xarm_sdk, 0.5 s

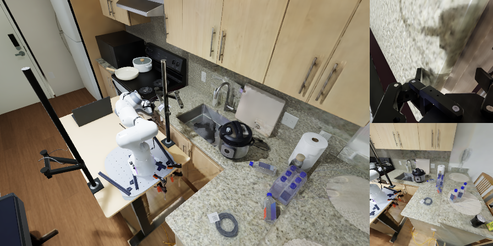R 506 630 123, 79 20 -58, -53 -25 -81, 88. Camera -324 -783 1353, 50 56 -66, 74 -67 0
arm.set_servo_cartesian([506.0, 629.7, 123.0, -125.6, -5.1, -72.0])
arm.set_gripper_position(849)

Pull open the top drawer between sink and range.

arm.set_servo_cartesian([494.4, 633.3, 149.7, -132.1, -10.5, -66.5])
